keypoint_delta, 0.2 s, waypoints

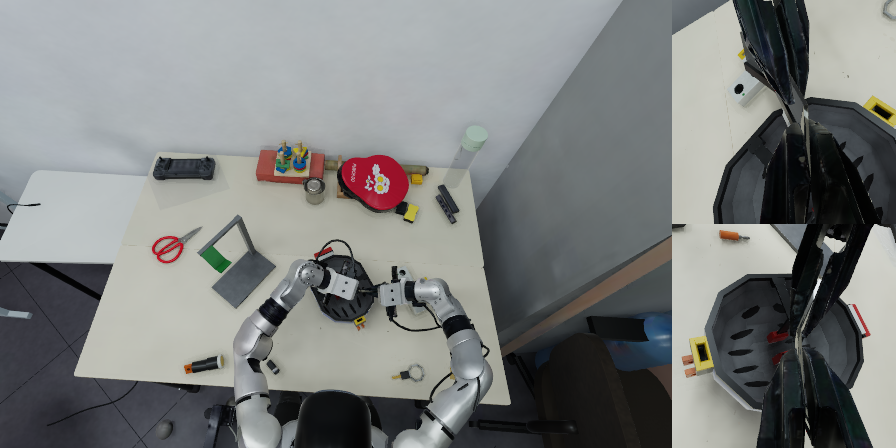R 104 885 303, -82 54 17, -9 -42 91, 3. L 72 889 307, 77 64 -4, -33 34 -88, 3. Camera 1061, 2 87 49, 100 -2 0

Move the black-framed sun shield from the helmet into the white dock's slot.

R501502501501499505502503497 L500501500501497504498500496
